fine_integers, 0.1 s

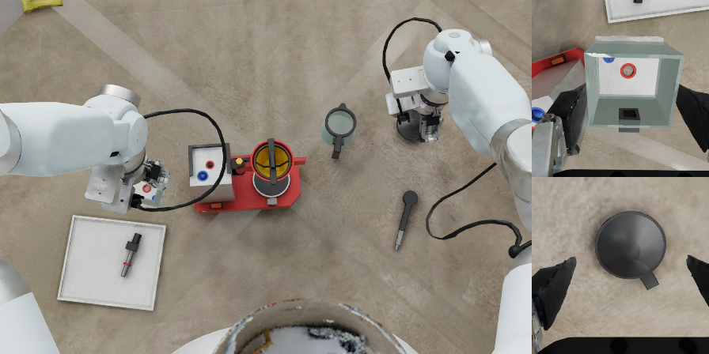R 548 -335 42, 0 1 -100, 100 5 0, 86. L 439 207 190, 0 0 -100, 37 93 0, 66. Camera 102 24 1435, 25 -3 -97, -11 -99 0
54801,-33451,4240,-21668,-22711,-86,8584,43906,20686,19048,5836,30822,-18,6585

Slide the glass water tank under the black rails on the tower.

54815,-33438,4266,-21678,-22689,-104,8563,43391,19996,19766,8349,30234,-50,2478
